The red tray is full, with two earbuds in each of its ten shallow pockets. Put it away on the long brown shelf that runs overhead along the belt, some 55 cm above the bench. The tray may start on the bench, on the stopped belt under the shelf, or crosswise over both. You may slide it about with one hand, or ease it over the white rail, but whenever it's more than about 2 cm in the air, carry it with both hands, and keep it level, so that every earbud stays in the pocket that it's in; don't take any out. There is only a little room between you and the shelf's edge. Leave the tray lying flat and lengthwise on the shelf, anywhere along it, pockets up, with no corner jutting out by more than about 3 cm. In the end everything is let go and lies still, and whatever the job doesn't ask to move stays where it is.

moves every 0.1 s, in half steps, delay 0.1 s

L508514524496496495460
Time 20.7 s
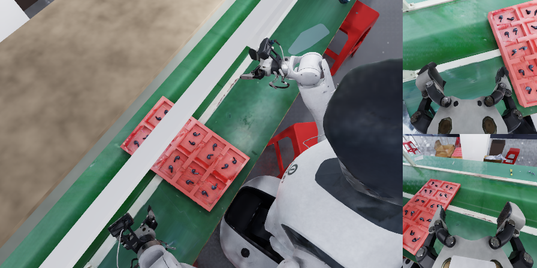C568 R541691404409528531532500595121e635716331 L442719261446559561575501566120e544710197

L519530548493492490460
L525532566492494489460
L525532566492494489460
L524532565492492489460
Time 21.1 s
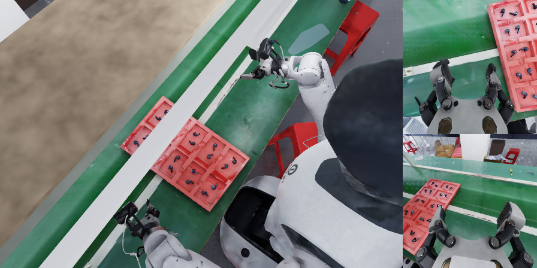C568 R541691404409528531532500595121e635716331 L444724268447565555572501569077e544711201

L525534566490494487470
L525532566490494487486
L522532566492492489495
L524532565493492488500e481500537
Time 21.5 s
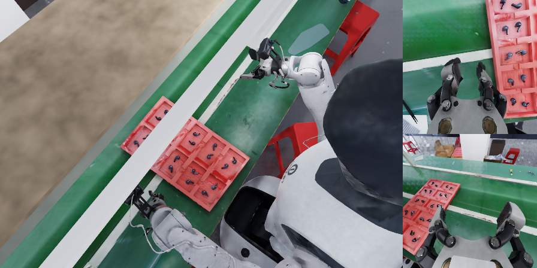C568 R541691404409528531532500595121e635716331 L449731280449573546568500574034e542713210

L524532565493494488500e479498539
L521534561490494490500
L523532560492494489500
L516518541494496492500
